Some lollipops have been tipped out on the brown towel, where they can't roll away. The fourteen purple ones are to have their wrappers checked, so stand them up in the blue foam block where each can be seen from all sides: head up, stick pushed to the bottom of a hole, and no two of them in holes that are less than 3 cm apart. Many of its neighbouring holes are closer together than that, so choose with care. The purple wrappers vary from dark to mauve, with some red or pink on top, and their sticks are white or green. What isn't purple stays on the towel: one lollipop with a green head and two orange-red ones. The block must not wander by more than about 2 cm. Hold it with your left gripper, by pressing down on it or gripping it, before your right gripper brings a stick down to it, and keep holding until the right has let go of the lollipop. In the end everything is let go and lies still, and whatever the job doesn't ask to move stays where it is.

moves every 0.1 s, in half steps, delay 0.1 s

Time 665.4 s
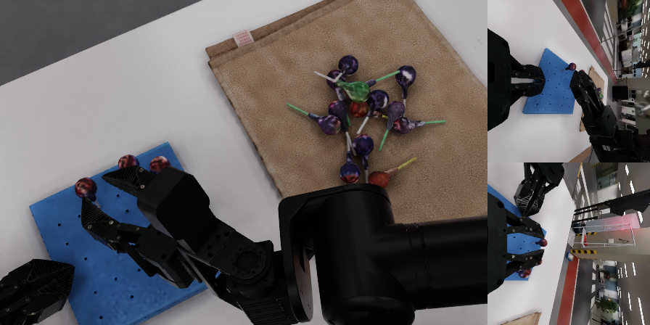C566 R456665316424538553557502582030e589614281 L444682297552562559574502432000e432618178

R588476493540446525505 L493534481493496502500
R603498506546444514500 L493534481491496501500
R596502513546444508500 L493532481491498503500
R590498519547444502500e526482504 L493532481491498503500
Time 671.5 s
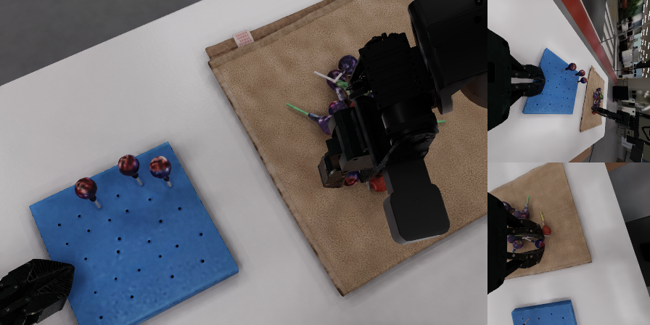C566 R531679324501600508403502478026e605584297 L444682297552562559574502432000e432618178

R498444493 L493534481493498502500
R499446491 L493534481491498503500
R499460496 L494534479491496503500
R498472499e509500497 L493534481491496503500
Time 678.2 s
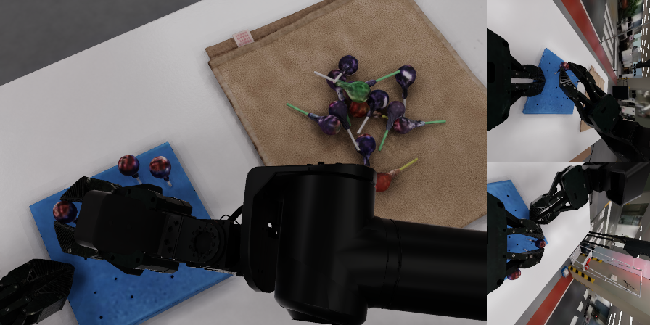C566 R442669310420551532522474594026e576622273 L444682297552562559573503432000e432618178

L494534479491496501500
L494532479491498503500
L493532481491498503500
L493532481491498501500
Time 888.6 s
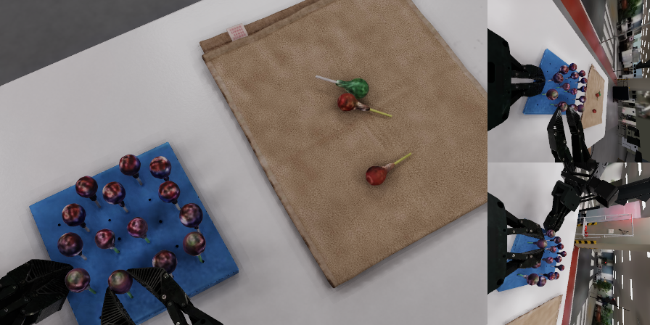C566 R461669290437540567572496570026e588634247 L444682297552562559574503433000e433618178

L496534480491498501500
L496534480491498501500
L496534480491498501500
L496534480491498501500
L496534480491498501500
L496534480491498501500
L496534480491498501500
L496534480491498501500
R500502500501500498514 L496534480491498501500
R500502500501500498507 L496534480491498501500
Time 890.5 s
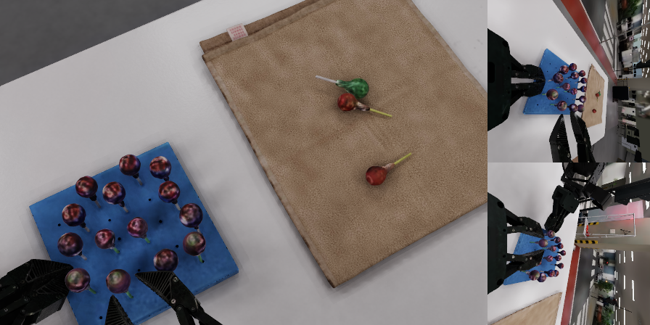C566 R466663287438542567572495569032e593633248 L444682297552562559574503433000e433618178

R594434500487506500500 L496534480493498502500
R605432511490502499540 L496534480493498502500
R606434516492498500540 L496534480491498501500
R594446521496494499540 L496534480491498501500
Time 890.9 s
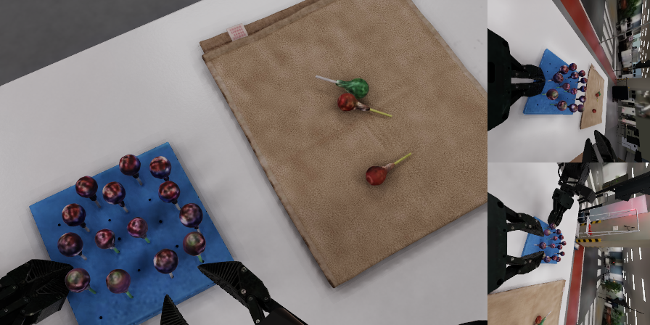C566 R486652287439549563572501569060e608628250 L444682297552562559574503432000e433618178

R578454520501490498535 L496534480491498501500
R552470514501490496524 L496534480491498501500
R533480510502492499514 L496534480491498501500
R513490504502496501505 L496534480491498501500
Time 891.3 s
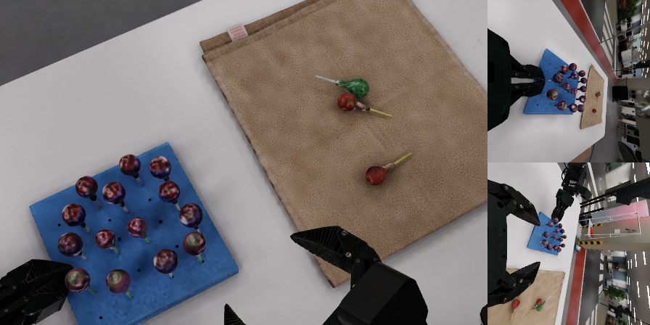C566 R497645290436550558567501574094e622620254 L444682297552562559574503432000e433618178

R506496502 L496534480491498501500
L496534480491498501500
L496534480491498501500
L496534480491498501500
L496532480491498501500
L495532482491498501500
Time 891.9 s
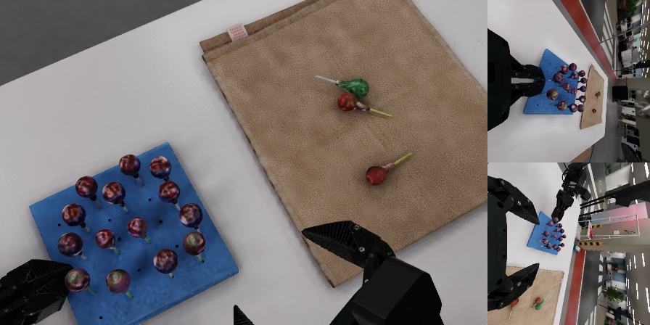C566 R498645290436550558567500574095e624618255 L444682297552562559574503432000e433618178

L495532482491498501500
L496534480491498501500
L498526485491498501500
L502518488491498501500
L506508494491498501500
L509498497493498502500
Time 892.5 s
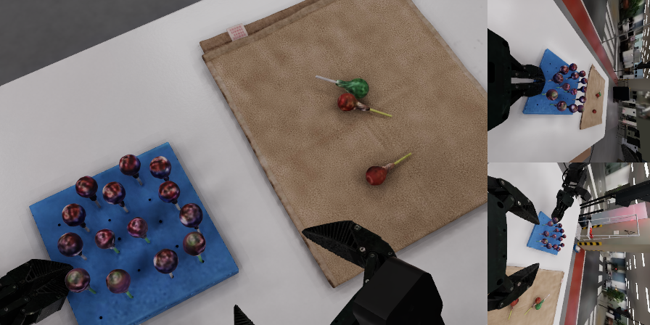C566 R498645290436550558567500574095e624618255 L444682297551564558575501433000e432618177

L503484490
L495472484
L479446479
L471430472
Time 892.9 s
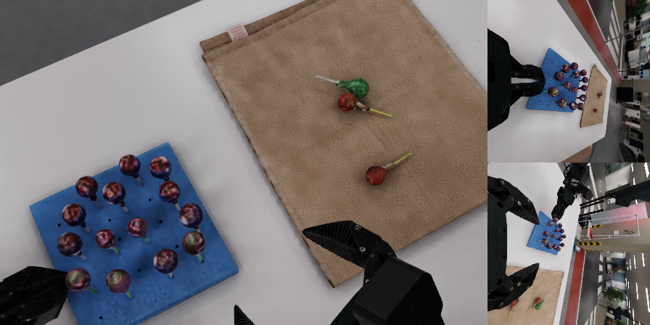C566 R498645290436550558567500574095e624618255 L442678292551566556575499434000e430616174

L465424470504502501540
L468426469504502501540
L474436475504500501540
L481448481501500502540
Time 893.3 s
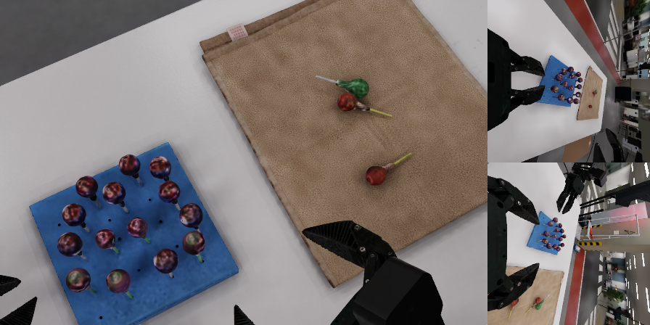C566 R498645290436550558567500574095e624618255 L436664285551565557575500433038e425610167

L487464488502500501540
L491472495504500501540
L499484498502500501531
L503488503502502501518
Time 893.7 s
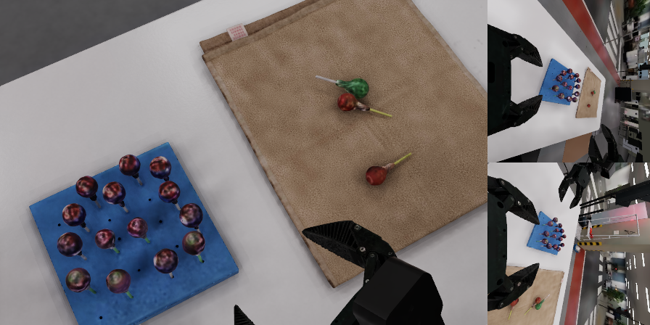C566 R498645290436550558567500574095e624618255 L433660283550566557575500434086e423607164

L503492505502502501508
L501492504
L501494504
L501494504
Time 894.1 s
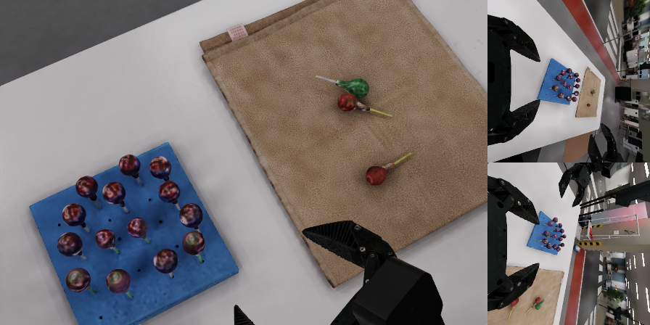C566 R498645290436550558567500574095e624618255 L433660283550566556574500433095e423607164

L503494505
L503494505
L503494505
L503494505
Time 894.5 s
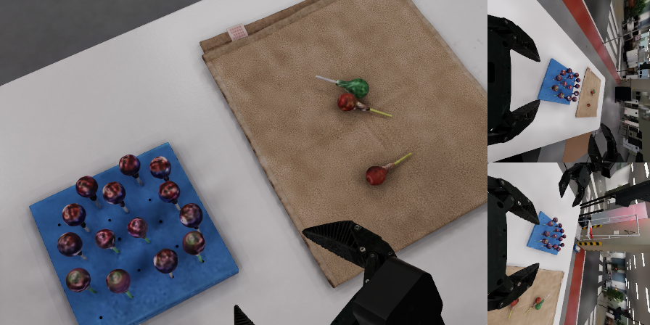C566 R498645290436550558567500574095e624618255 L434660283550566556574500433095e423607164

L501494504
L501496502
L501496502
L501496502
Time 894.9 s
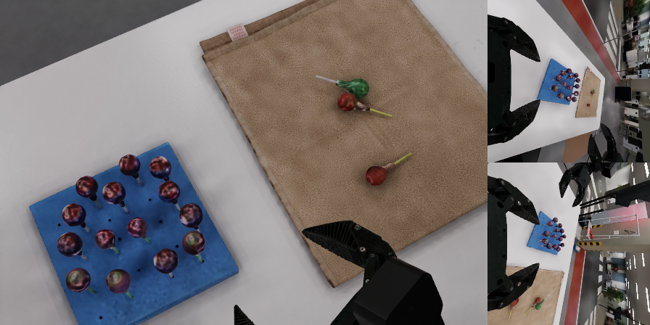C566 R498645290436550558567500574095e624618255 L433659283550565556574500433095e423607164

L501496502
L501496502
L501496502
hold
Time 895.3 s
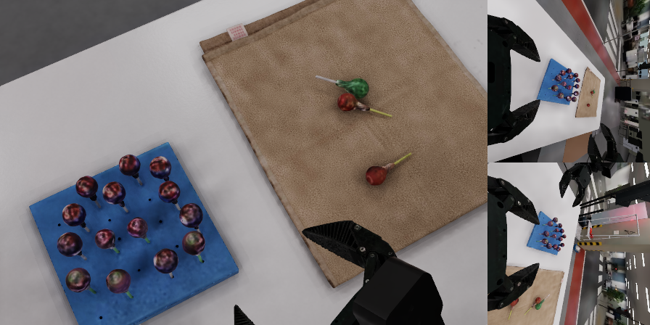C566 R498645290436550558567500574095e624618255 L434659283550565556574500433095e423607164

done
